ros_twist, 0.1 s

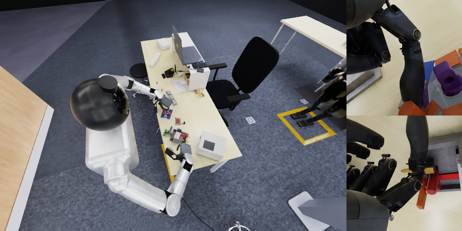R 322 -159 71, -31 13 -94, 40 92 0, 38, tips 22 90 51, 6 152 132, -22 87 78, -43 102 82, -63 120 75. L 365 294 26, -1 2 -100, -74 68 2, 10, tips 20 -60 64, 13 -124 130, -18 -101 59, -38 -117 63, -56 -130 67. Camera 177 -462 1081, 19 52 -83, 94 -34 0

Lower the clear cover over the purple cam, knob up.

right_twist: {linear: {x: 0.000, y: 0.000, z: 0.000}, angular: {x: 0.00, y: 0.00, z: 0.00}}
right_gripper: {position: 0.040}
right_thumb: {thumb_x: 0.000, thumb_y: 0.000, thumb_z: 0.000}
right_index: {index_x: 0.000, index_y: 0.000, index_z: 0.000}
right_middle: {middle_x: 0.000, middle_y: 0.000, middle_z: 0.000}
right_ring: {ring_x: 0.000, ring_y: 0.000, ring_z: 0.000}
right_little: {little_x: 0.000, little_y: 0.000, little_z: 0.000}
left_twist: {linear: {x: 0.011, y: 0.003, z: 0.000}, angular: {x: -0.03, y: 0.02, z: -0.28}}
left_gripper: {position: 0.000}
left_thumb: {thumb_x: 0.000, thumb_y: 0.000, thumb_z: 0.000}
left_index: {index_x: 0.000, index_y: 0.000, index_z: 0.000}
left_middle: {middle_x: 0.000, middle_y: 0.000, middle_z: 0.000}
left_ring: {ring_x: 0.000, ring_y: 0.000, ring_z: 0.000}
left_little: {little_x: 0.000, little_y: 0.000, little_z: 0.000}
